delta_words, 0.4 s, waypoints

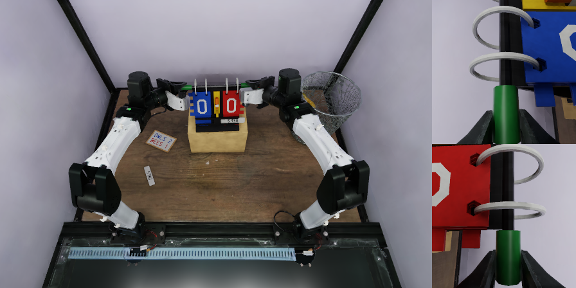R 112 627 627, -60 31 74, -1 -93 38, 20. L -123 629 623, 69 27 68, 1 93 -37, 20. Camera 959, -1 86 52, 100 1 0

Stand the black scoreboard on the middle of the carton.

R left 1 down 1 tipaway 0 open 16 L left 1 down 4 away 3 tipnear 1 ccw 1 open 16
